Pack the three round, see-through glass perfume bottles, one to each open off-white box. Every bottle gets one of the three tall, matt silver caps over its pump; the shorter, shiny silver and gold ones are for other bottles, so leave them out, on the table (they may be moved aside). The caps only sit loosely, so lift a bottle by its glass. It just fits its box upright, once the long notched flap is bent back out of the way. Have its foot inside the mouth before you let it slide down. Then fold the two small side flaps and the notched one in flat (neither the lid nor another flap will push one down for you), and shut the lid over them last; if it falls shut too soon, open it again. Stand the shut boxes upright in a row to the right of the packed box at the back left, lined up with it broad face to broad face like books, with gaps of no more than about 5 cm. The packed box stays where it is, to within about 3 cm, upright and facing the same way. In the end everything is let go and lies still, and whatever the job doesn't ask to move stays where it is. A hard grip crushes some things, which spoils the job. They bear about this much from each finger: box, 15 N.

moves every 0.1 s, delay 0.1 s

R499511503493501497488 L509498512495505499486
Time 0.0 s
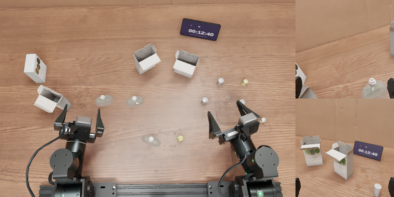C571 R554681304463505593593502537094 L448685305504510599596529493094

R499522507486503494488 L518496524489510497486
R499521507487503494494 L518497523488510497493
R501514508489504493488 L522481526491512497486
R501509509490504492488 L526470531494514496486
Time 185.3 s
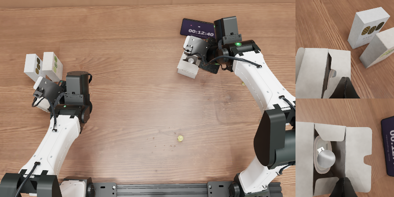C571 R543698355474588540534470589000 L418694321430557544543483589002

R498510489497498501500 L504492492507504484525
R498497490500498502500 L508503490505506480517
R498486489 L511506492506508478525
R499475488499498502500 L514507495506510476517
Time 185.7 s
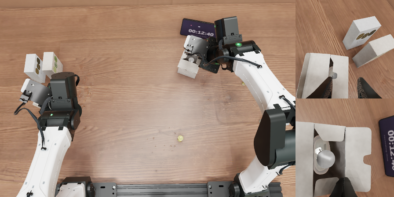C571 R543698356474588540534469589000 L417687318440561551542470586033

R502467492500498504500 L514511497503508482509
R504460501504498506500 L513515499500506488500
R508472509506496513500 L510516500498504493500
R511488511505495519500 L506515498498502495500
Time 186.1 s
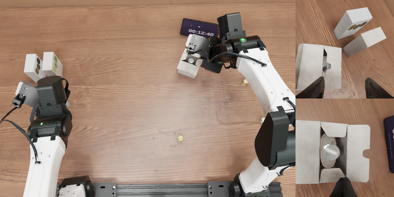C571 R544694354471589536535475590000 L419685318453566559542458581046

R511498507503493523500 L503514497498501497500
R507507501500491526500 L502514496497500497500
R504509501501490527500 L501514496497499498500
R504505503502489528500 L501510497
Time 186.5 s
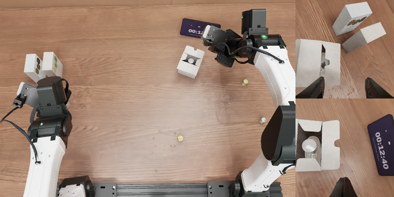C571 R551691359454579540539477589000 L420687317456567559542457580046

R502499502504489528500 L500508498
R501494503505489528500 L500505499
R496490501505491521500 L500503499
R493488499505493514500
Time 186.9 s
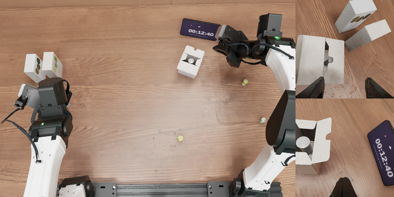C571 R555694361434565537538487591000 L421689317456569558541458581046

R491499497503495509500
R492510496501497506500
R493518494499498505500
R492525490496498504500
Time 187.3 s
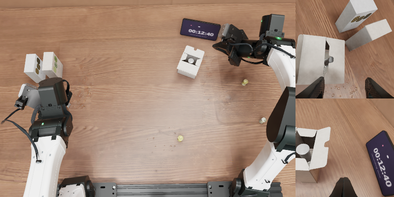C571 R554693363428558538537485592000 L421689317456569557541458581046

R491526490495498503500
R492523491496499502500
R491520491497499502500
R490518491496498502500
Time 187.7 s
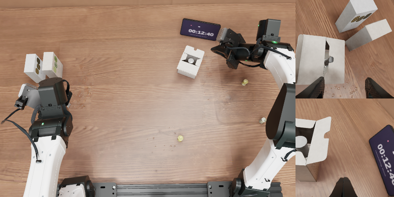C571 R554698363428558538537485592000 L421689317456569557541458581046

R490516491496498502500
R490516493497498502500
R491515494499499502500
R490517495
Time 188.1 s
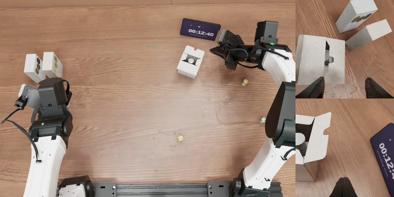C571 R554701363428557538536484592000 L420689317456569557541458581046

R491516492497499502500
R491514491496498502500
R492511490496498502500
R492510491496498501500
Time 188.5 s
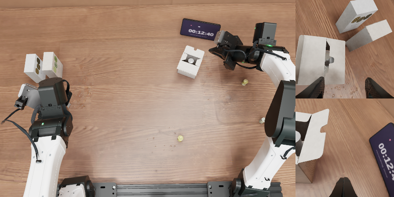C571 R553702364428557539536483592000 L420689317455569557541458581046

R492509491497499501500
R492508492497499501500
R494507493497499501500
R497503496
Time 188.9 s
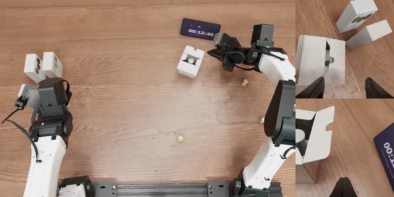C571 R552704362427557537536485592000 L420689317455569557541458581046

R498502497
R499502497
R499501498
hold
